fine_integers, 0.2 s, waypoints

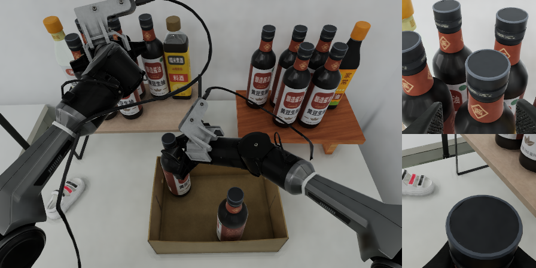R 337 92 215, 36 82 -45, 92 -40 0, 29. L 476 221 383, 82 40 -41, 44 -90 1, 51. Camera -1 -3 708, 61 4 -79, 2 -100 -4
33694,9197,21533,-19075,-12458,-11747,2852,47625,22137,38289,-23829,-5604,-15505,5080

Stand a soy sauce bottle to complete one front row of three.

33539,9222,24548,-18656,-12180,-12349,1306,47631,22140,38274,-23849,-5623,-15491,5074
